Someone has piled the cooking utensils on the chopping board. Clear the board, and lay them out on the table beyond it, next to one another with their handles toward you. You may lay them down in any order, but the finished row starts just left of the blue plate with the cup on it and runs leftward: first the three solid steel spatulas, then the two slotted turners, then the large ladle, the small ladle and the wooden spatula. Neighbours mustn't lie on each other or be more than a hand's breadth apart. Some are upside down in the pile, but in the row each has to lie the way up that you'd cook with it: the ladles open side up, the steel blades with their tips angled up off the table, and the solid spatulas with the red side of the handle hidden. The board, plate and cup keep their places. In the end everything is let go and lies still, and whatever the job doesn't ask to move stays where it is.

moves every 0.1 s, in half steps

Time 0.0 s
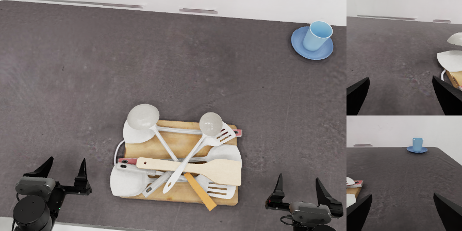C565 R583688290513522597599499486089 L434696303512531594599493489088

R494478502496496498500 L504480502496504502500
R488456505490492499500 L510458501492508505500
R479426508486486497500 L516418505493512507500
R473412508480480496500 L521402506491516509500
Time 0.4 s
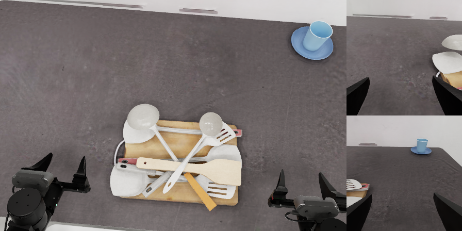C565 R581680291509527596600498491089 L435690303515536592599495486088

R461424513473476494500 L533404507483522511500
R451444516467474493500 L541416507477526514500
R445476517465474493500 L551440508475528516500
R443490517465476491500 L555462509475528516500
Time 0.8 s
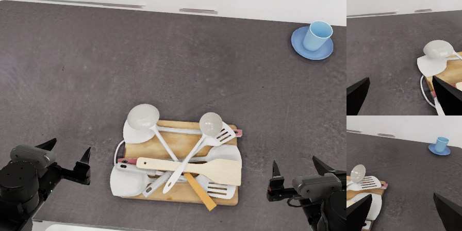C565 R570666295492546588599495511089 L444673305527551582595499469088

R443502517465476491500 L555476511475528516500
R443498519467476493500 L555476511477526516500
R443498519467476493500 L557474511477528516500
R441498519467474493500 L557474511477528516500
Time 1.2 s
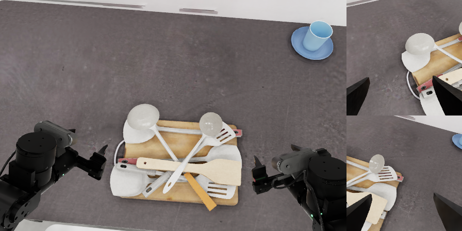C565 R559664299482564574596494529089 L455669308534566567588502453088

R441498517469474493500 L555474509477528514500
R445500515471476494500 L551478508479524514500
R460500507480484496500 L537484505485518509500
R470502504482486496500 L528488502487514509500
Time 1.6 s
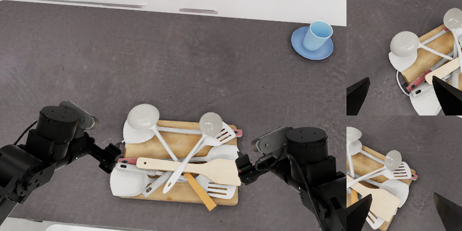C565 R550664302475576560591497542089 L464667309537577553581501441088

R474500506484488495500 L524486502489514507500
R474502506486488497500 L522486504491512507500
R478502504488490497500 L518488504492510505500
R484502501490492499500 L514490503494508504500
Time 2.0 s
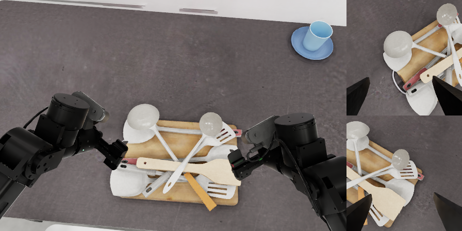C565 R545663304473581552588499548089 L468665310537581545577500436088

R486502501492494499500 L514490501494508502500
R486502503492494499500 L514490503496508502500
R484502503492492499500 L514490503496508502500
R486502503492492499500 L514490503494508504500
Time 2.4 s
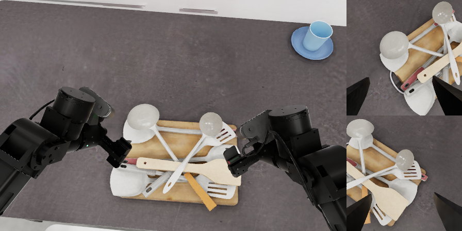C565 R543663304472583548586500551089 L470664311537583541575500433088

R490504501494494499500 L510490501496506502500
R496504498 L504494502
R498504498 L502494500
L502494502
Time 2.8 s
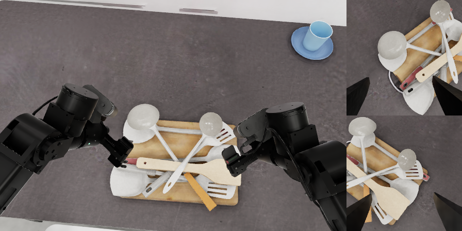C565 R542663304471584546585501553089 L471664311537584539573499432088

L500494502
L500494502
L500496502
hold
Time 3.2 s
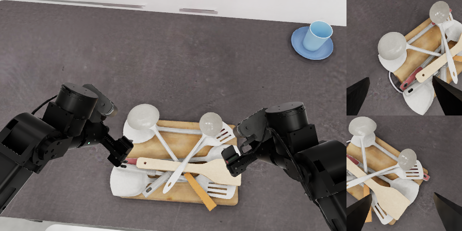C565 R542663304471584545585501553089 L471663311538584539573499431088

hold
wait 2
L518508497500498500494
L537518491498496500494
L555528487498494498484
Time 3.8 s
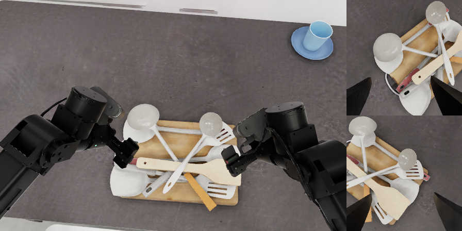C565 R542663304471584545585501553089 L476665309538584538572499431080

L561534487498490498487
L549528492500490498493
L551528492498490498486
L557530491498488498486
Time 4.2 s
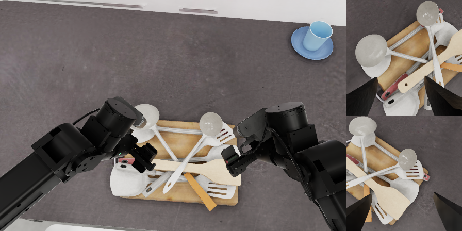C565 R542663304471584545585501553089 L487671306537585538574497433062

L561532489498490498492
L559532489498488498485
L559532489500488498486
L555530489500488498492
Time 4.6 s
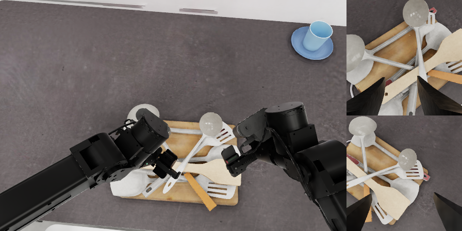C565 R542663304471584545585501553089 L498677303536586537577496436045

L536518497500492496500
L528514500500492498486
L530512498502492498486
L532514495502494498492
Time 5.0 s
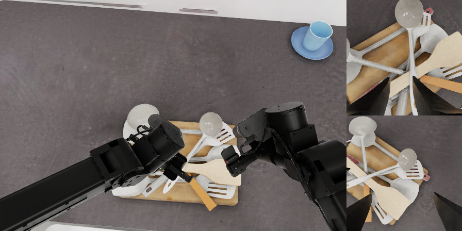C565 R542663304471584545585501553089 L504681301535586537579494438032

L526510498502494498500
L520506502502494498500
L516504503
L514504503
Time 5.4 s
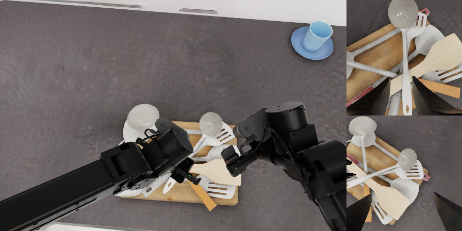C565 R542663304471584545585501553089 L508682300536586537579493439031

L514506501
L516506501502494500500
L512504501
L506502503
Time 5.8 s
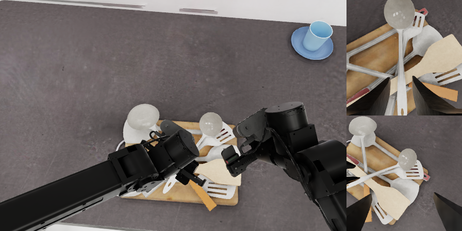C565 R542663304471584545585501553089 L510683300535586537580493440031

L502500504
L502500504
L500500504
L500500506
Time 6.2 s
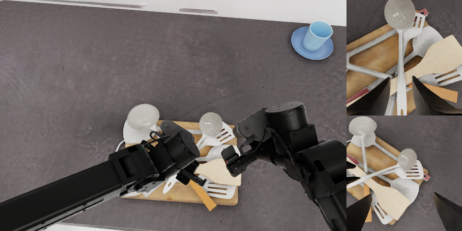C565 R542663304471584545585501553089 L510683300535586538580494441031

hold
hold
hold
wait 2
R513500515502504502493 L507516507
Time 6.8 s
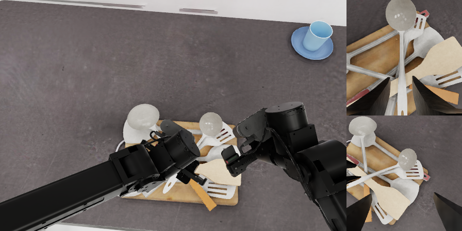C565 R542663305471584545585501553087 L511683301535585539581494441031

R525498530506508503493 L513530517
R538498551510512505483 L520546524
R545494562515512507487 L522554528
R534496549512510505493 L518542519
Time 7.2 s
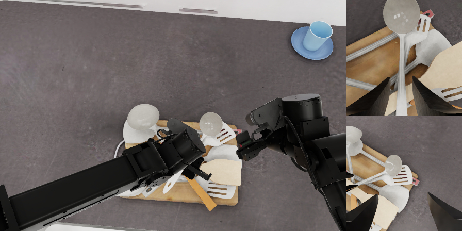C565 R549663313472581552589501546070 L514691305534585540582494443031

R532494550512508505485 L513534513
R539494557512510505485 L513530511
R543494559512512505491 L509532511
R543492559514512505484 L507528509
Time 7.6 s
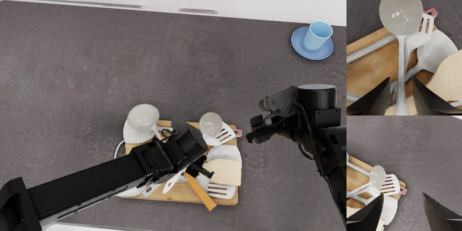C565 R556663322474577558592501540052 L517696308534585540582494443031

R543492563517512507485 L509524509
R543492559515512507492 L509524507
R523494536510506503500 L504516504
R507494515 L500506500
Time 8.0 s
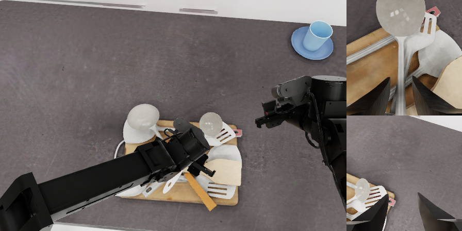C565 R563663330476572565594501534041 L518699309534585540582494442031

R500494506 L498504498498502500469
R500496504 L498504498498502500469
R500498504 L498504498498502500483
L498504498498502500491
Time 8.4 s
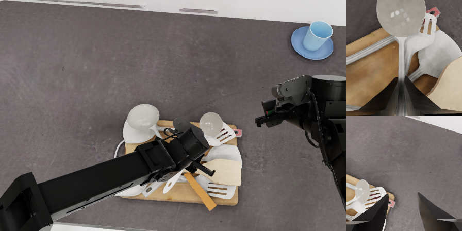C565 R563663331475572565594501534041 L518699309535585539581493442010

L500504498500502500491
L500504498500502502491
L498486498
L498468498
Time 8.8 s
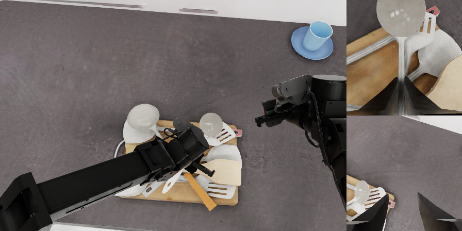C565 R563663331475572565594501534041 L517699309534586539581494442010

L500448498
L504436502
L502448500
L500460500
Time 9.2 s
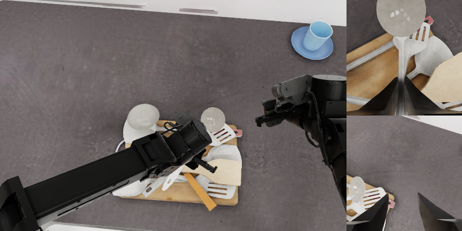C565 R563663331475572565594501534041 L518690309534586539581494442010

L500464500
L502462500
L502466500
L502470500
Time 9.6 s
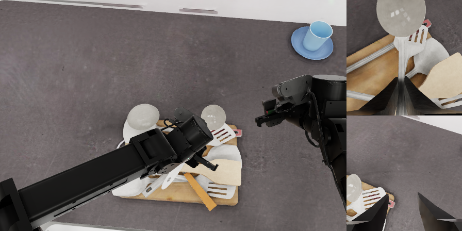C565 R563663331475572565594501534041 L517686309534586538581494442010

L502472500
L502472500
L504472500
L504474502
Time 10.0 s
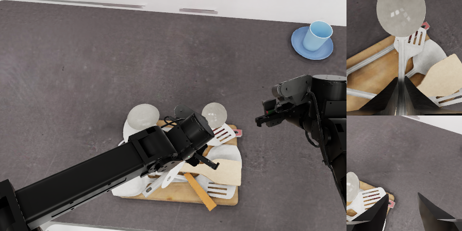C565 R563663331475572565594501534041 L518683309534586538581494441010

L502480502
L502486502
L502488502
L502490502
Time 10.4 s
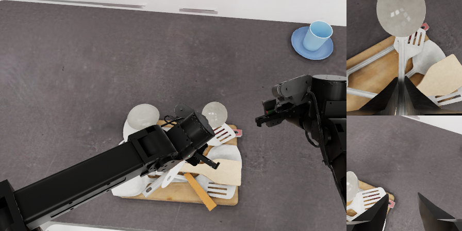C565 R563663331475572565594501534041 L518682309534586538581494441010

L502490502
L502490502
L502490502
L502492502
L502496500
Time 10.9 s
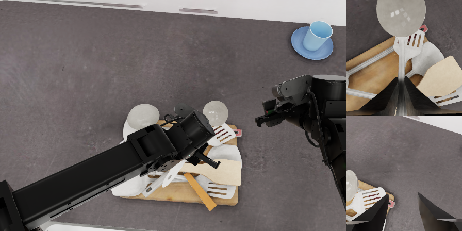C565 R563663331475572565594501534041 L518681309534586539581494441010

hold
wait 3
L479502516500496500491
L460502531500494500491
L444506545500492500491
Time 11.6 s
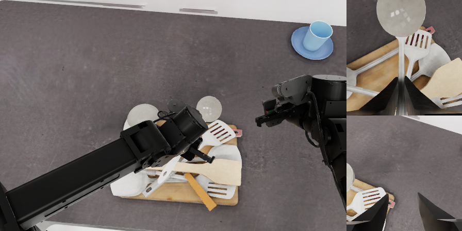C565 R563663331475572565594501534041 L513680313533585541583494444010

L442508547500492500491
L444506545500492500491
L444506545500494500491
L444506545500494500491
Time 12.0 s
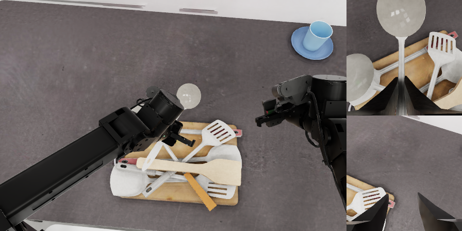C565 R563663331475572565594501534041 L501681322530585543587495450010

L442508547502494500491
L462506531
L462506531500496500491
L455506538500496500491
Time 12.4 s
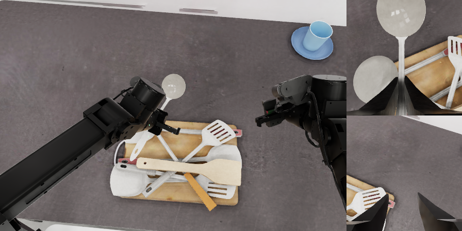C565 R563663331475572565594501534041 L494681328528585545589496454010

L442508547500492500491
L460508531
L464508529500498500491
L455510536500496500491
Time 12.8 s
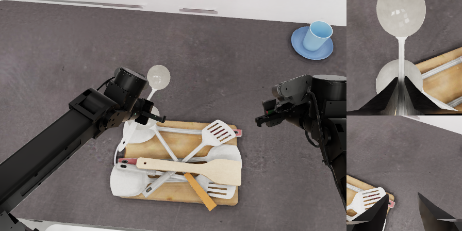C565 R563663331475572565594501534041 L483682336525585547591496459010

L440514549500492500491
L459514534
L464514531500498500491
L457514538500496500491
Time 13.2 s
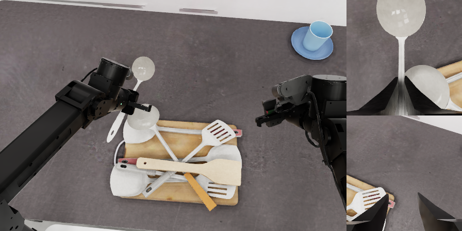C565 R563663331475572565594501534041 L473684343521585549593497464010

L444518549500492500491
L461512535
L465510535502498498491
L457512542502496498491
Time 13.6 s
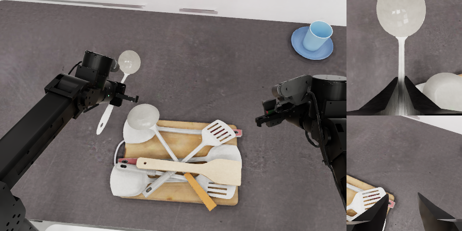C565 R563663331475572565594501534041 L464686350518585550595497469010

L444516551502492500491
L463512537
L467512535502498500491
L457516542502496498491
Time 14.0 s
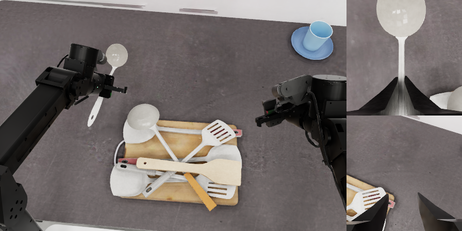C565 R563663331475572565594501534041 L455688358515584551597498474010

L442520551502492498491
L459516536
L465514535502498500491
L459518542502496500491
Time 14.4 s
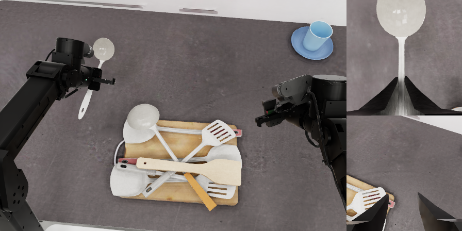C565 R563663331475572565594501534041 L446691365512584553598499479010

L446524549500494500491
L459518536
L463516533500496498491
L457520540502496498491
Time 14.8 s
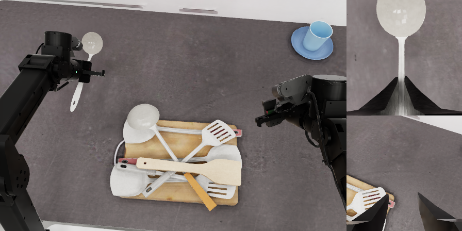C565 R563663331475572565594501534041 L437694372509584554599499484010

L446526547500494498491
L459520534
L469526533500496500491
L467538539500496498491
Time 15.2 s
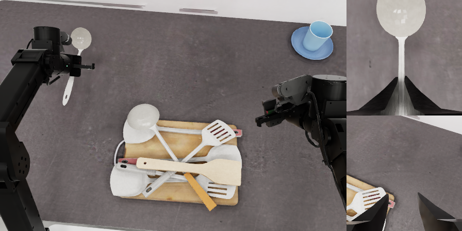C565 R563663331475572565594501534041 L428697379506584554599500489010

L461548543500496498491
L471560535
L493568531
L506562524
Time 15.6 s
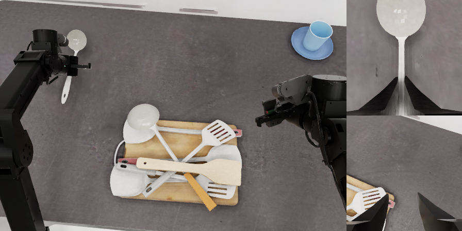C565 R563663331475572565594501534041 L422706385504584554600500493010

L509552515
L509530507
L506518503
L504512502500502498520
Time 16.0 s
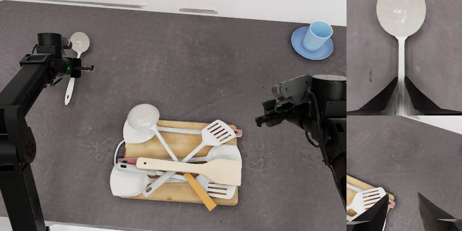C565 R563663331475572565594501534041 L423711387504583555600500492012

L506512500500502498520
L506512500500502498515
L506514496
L504512498
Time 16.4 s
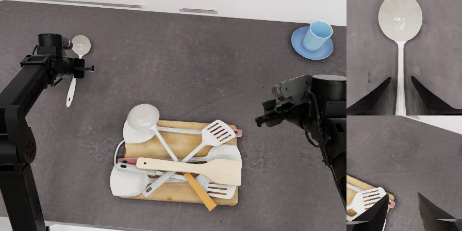C565 R563663331475572565594501534041 L423712387505583556600500492028

L502508498
L502506498
L499480492
L499456484
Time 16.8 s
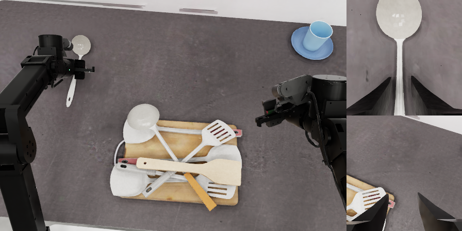C565 R563663331475572565594501534041 L424712386505584555600499491028

L509432463498510500500
L522422446500518502500
L537448435498528502500
L545472434496534502500
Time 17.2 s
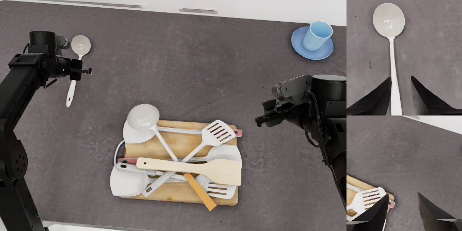C565 R563663331475572565594501534041 L428700377511583554598500480028

L540490451496530500500
L540488451498530502505
L542484444500532502505
L536482453500528502500
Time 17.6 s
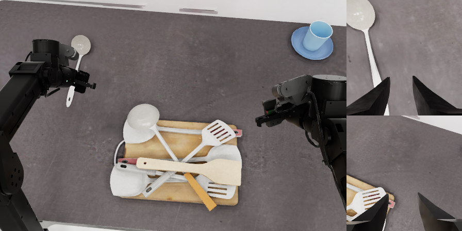C565 R563663331475572565594501534041 L435698367520585549592500461032

L540482451500530500500
L543484442498534502500
L536486451498528500500
L538484451498530500500
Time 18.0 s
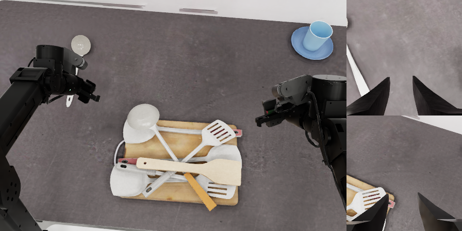C565 R563663331475572565594501534041 L442696359529585544584500445033

L543484442498532500500
L538484449498528500500
L540484447500530500506
L543486440498534502506
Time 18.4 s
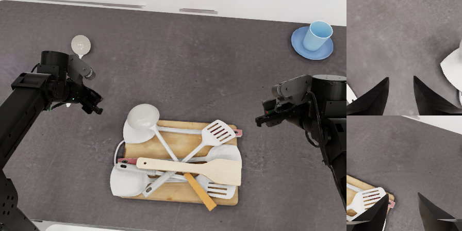C565 R563663331475572565594501534041 L449694349536586538572500431036

L538486447498528502500
L540484447498530500500
L541484438498532500500
L536486447498528500500
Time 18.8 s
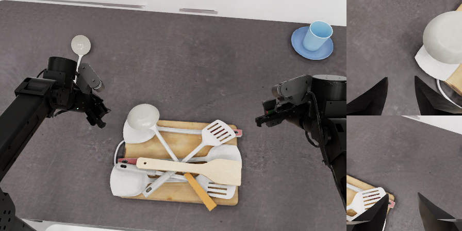C565 R563663331475572565594501534041 L457692340541586530558501418038

L540486445498530500500
L541486438498532500500
L536486445498528500500
L538484445496530500506
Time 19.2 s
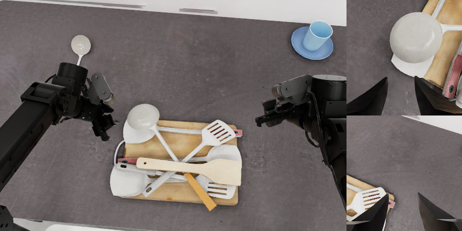C565 R563663331475572565594501534041 L464690331545587521542500409039

L541484438496532500506
L538484445498528498500
L538482445498530498500
L539486439496532500500
